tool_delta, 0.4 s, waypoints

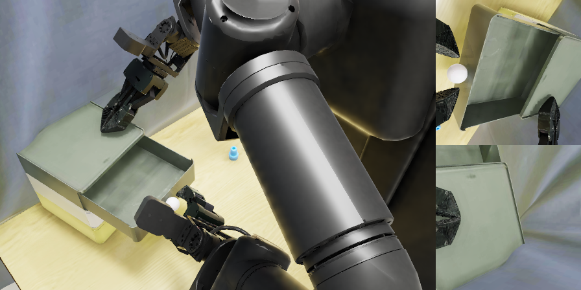R -243 748 663, -64 60 -47, -60 0 80, 0. L -87 784 487, -37 60 71, 48 -53 70, 42. Camera 972, 0 77 64, 100 0 0

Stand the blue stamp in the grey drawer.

R500500500500500500500 L457541456507492519501
